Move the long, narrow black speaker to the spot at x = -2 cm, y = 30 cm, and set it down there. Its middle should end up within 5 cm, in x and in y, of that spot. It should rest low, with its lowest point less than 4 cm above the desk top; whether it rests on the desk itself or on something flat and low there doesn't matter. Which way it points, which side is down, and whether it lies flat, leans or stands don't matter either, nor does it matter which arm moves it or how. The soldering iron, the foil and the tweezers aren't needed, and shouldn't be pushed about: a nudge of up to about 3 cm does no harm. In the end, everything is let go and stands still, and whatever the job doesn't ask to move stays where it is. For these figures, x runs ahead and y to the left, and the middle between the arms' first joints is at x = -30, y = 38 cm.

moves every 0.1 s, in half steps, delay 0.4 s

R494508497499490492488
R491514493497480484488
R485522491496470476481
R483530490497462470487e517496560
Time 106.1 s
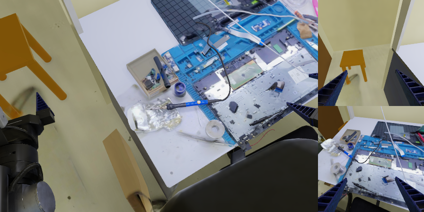C569 R588660325438556555567502574104e636606223 L412661320470526592595499531103e461659199

R481532490495458467481e514498568
R481530492495460467487
R483532492497460468481
R483534488495458467487
R483534488495458467481
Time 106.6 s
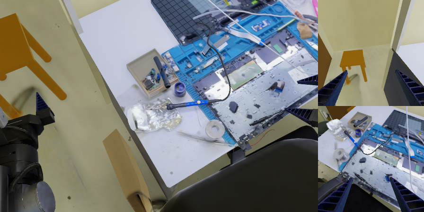C569 R585666322439570537547493588079e639603233 L412661320470526592595499531103e461659199

R487534493495460467486
R489536491495458467480
R493538493495458467486e477458598
R496538496495460465488e463448605
R498536498495460465494
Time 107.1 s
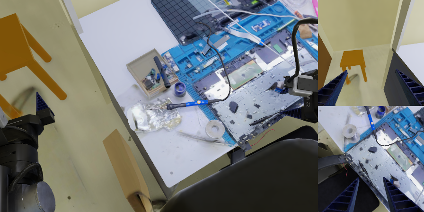C569 R581675320454588514508489599050e641595254 L412661320470526592595499531103e461659199

R500530500496466474500
R506524503498472478500
R498512502499486488500
R494502501
hold
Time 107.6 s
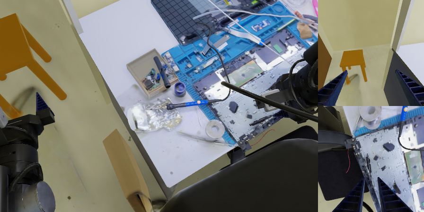C569 R579684318479598497470497595029e634584279 L412661320470526592595499531103e461659199

hold
hold
R496514500
R492526497
R491542493
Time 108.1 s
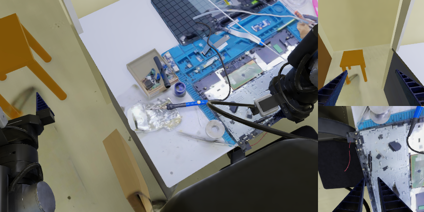C569 R579686318487599495462500592029e632588283 L412661320470526592595499531103e461659199

R489550493500498502500
R489546491
R490538495
R494528497
R496520498
R500510500500500500471e495500508
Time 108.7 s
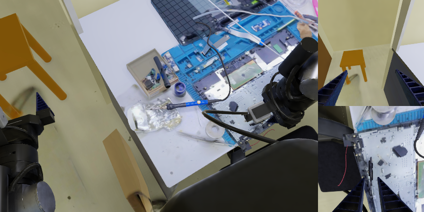C569 R577695317487599495461500592029e631598283 L412661320470526592595499531103e461659199

R500504500500500500471e497494508
R502500502500502498485
R502500502500502500492
R500500502500500500492
R502500500500500500492
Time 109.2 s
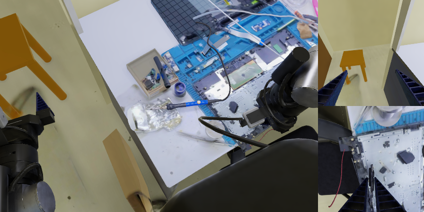C569 R576700316487599495460500592012e630603283 L412661320470526592595499531103e461659199

hold
hold
hold
hold
R500472500
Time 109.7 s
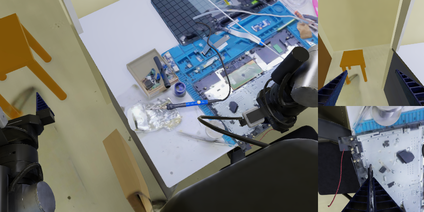C569 R576700316487599495461500592008e630601284 L412661320470526592595499531103e461659199

R500444500
R488426499
R477422492
R480452494
R492484501
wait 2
R481498492498504500492
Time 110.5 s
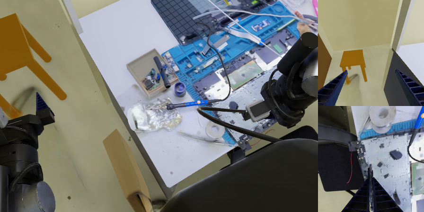C569 R574686315487599495461500592008e631592285 L412661320470526592595499531103e461659199

R461496487498510500492
R426496479500516500492
R404494471502520500492
R383492466502522502492
R377492463500524502492
R373494463500524502492
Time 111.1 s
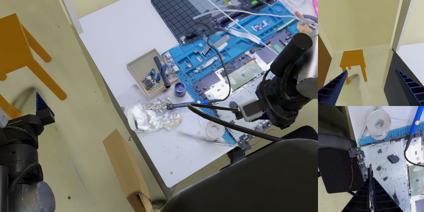C569 R570685314487599494465501594008e630594286 L412661320470526592595499531103e461659199

R375496463500524502492
R377498463500524500492
R379498463500526500492e370524541
R385512466500524500492e381510530
R394524473502522498492
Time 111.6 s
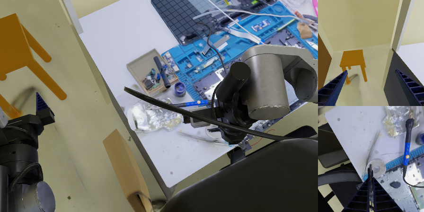C569 R539684305486599498492501600008e608617298 L412661320470526592595499531103e461659199

R428550478500514498492
R455566486
R483570492e486504499
R495562493e496498502
R502542502
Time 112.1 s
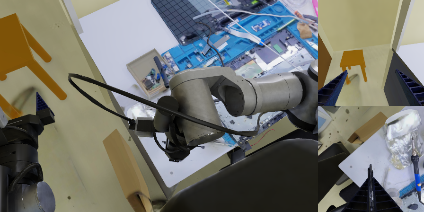C569 R510687296486599501515501599008e579626305 L412661320470526592595499531103e461659199

R502530500
R502516498
R502506498
hold
hold
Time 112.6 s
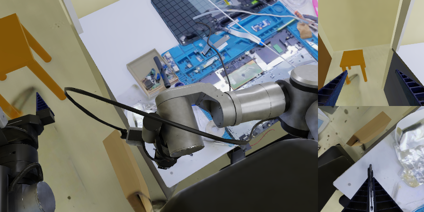C569 R505701295486599502516501599009e574629303 L412661320470526592595499531103e461659199

R500502498500498500526
R500500500500500500526
R500482500500500500520
R502466500
R500440502
R500424502e497452530
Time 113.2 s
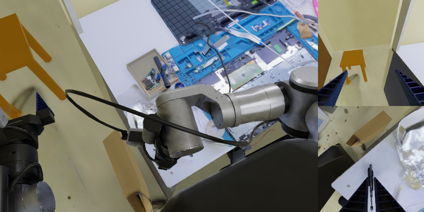C569 R505702295486599501516501599022e574629303 L412661320470526592595499531103e461659199

R498430504e495446532
R499442506
R502470500
R496488502
hold
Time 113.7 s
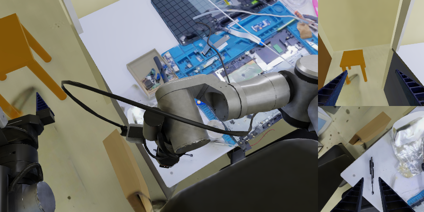C569 R506692294487599500516502599033e574624306 L412661320470526592595499531103e461659199

hold
hold
hold
hold
hold
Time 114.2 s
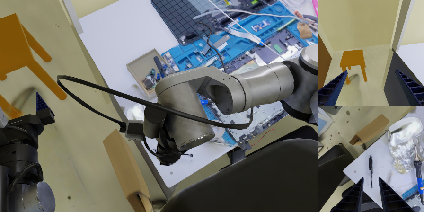C569 R506685294486599501516501599033e574620309 L412661320470526592595499531103e461659199

hold
hold
hold
hold
hold
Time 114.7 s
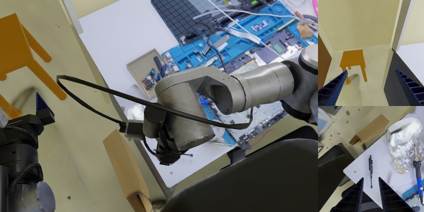C569 R506685294486599501516501599033e573620309 L412661320470526592595499531103e461659199

hold
hold
hold
hold
hold
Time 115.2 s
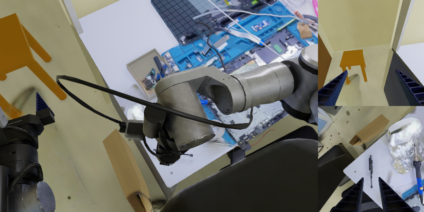C569 R506685294486599501516501599033e573620309 L412661320470526592595499531103e461659199

done
